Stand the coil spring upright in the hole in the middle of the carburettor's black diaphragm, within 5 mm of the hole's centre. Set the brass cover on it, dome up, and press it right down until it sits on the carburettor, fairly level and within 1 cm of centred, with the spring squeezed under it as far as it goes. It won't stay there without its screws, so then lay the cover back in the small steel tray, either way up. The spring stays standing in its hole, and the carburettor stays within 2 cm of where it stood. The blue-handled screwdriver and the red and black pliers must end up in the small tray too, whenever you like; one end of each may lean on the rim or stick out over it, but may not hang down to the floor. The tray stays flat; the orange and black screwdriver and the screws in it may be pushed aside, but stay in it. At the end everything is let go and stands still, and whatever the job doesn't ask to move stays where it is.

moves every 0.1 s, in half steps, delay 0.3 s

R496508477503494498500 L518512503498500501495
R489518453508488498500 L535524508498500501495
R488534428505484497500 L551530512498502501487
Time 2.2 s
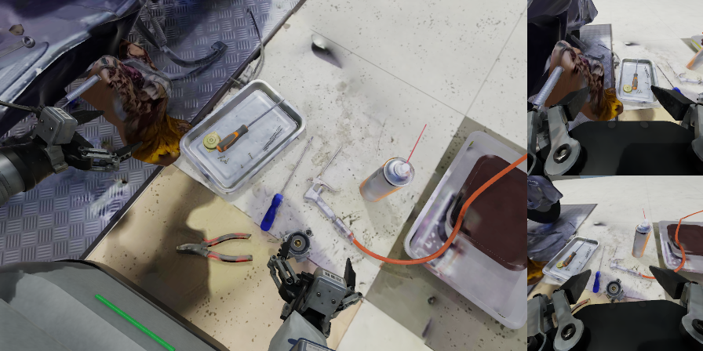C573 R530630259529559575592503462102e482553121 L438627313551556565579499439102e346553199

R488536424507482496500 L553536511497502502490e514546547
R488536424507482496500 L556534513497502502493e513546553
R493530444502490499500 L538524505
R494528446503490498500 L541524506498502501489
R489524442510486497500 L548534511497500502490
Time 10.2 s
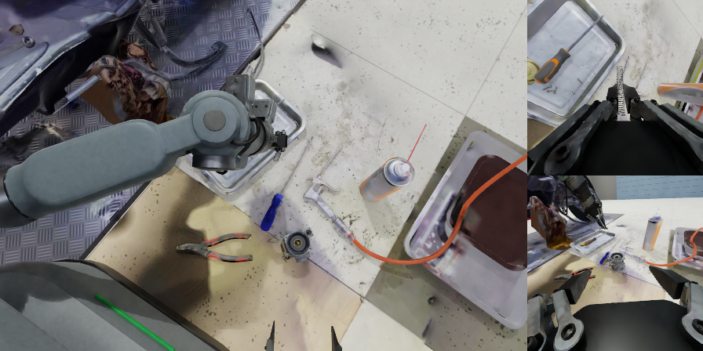C573 R523643227506543590600502492102e487540113 L514657313536590526593465491011e404588259

L511480456470476492500e503500498
L508486458470474492500e495498508
L505488462475478494500
L510490454473478493500
L510494450470476492500e493502492
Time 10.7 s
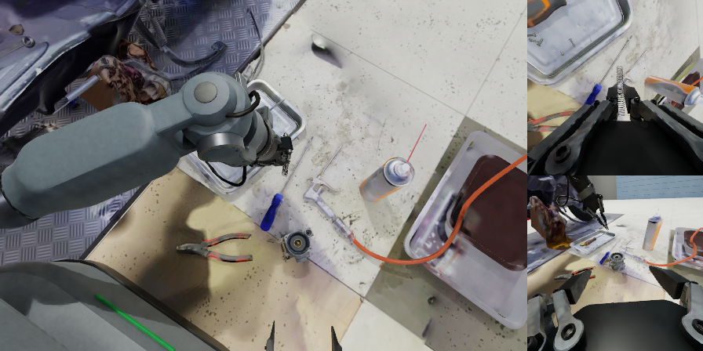C573 R523643227506543590600502492102e487540113 L516652302538592509589461522011e406588258

L508496451470476492500e485500502
L504498456474478495500
L510496450473476493500
L511496447472476491500e485502483
L507498449471476494500e478502494
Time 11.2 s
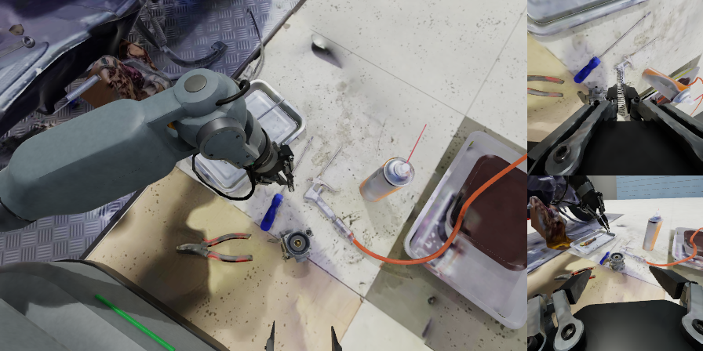C573 R523643227506543590600502492102e487540113 L518651290543590494579465550011e405588256

L503500454474478495500
L510498450473478493500
L509498448471476494500e481502476
L510496450470474492500e476500484
L503500454474478495500
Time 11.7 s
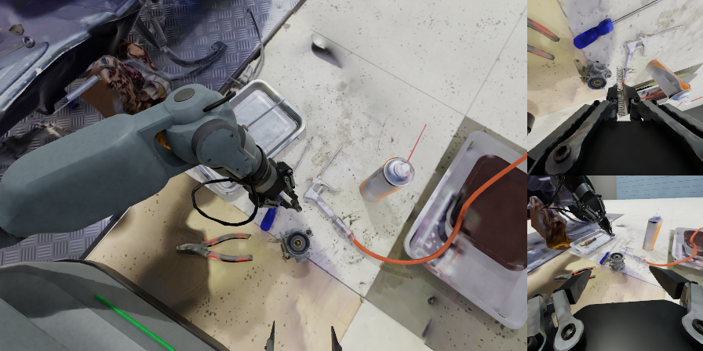C573 R523643227506543590600502492102e487540113 L521650276551584482565476573011e402589250

L503502454475480494500
L506498471483486494500e482500492
L503504477485486497500e477500509
L501512486486488499500
L500510484489492497500
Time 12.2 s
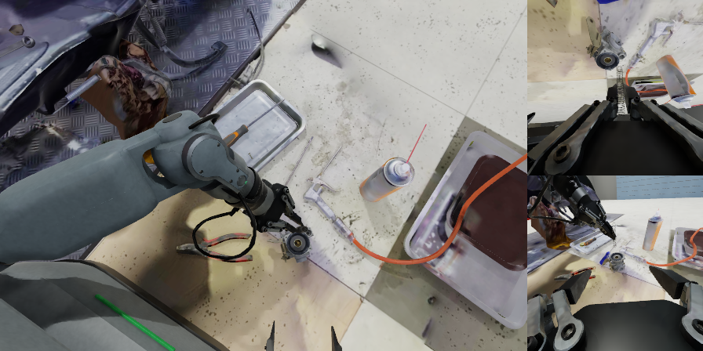C573 R523643227506543590600502492102e487540113 L523649264561575473547493588011e399589242

L498514492495496499500
L500514496e483498533
L501514497e480498542
L496518500
L501516495
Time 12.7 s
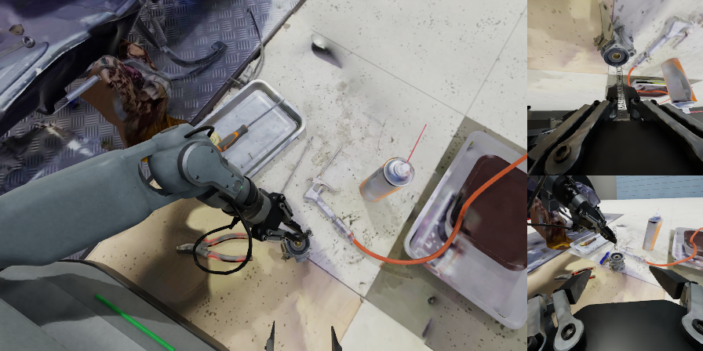C573 R523643227506543590600502492102e487540113 L524651260565571471541501591011e396589242

L502512496
L501506497e495500512
Le495500512
hold
hold
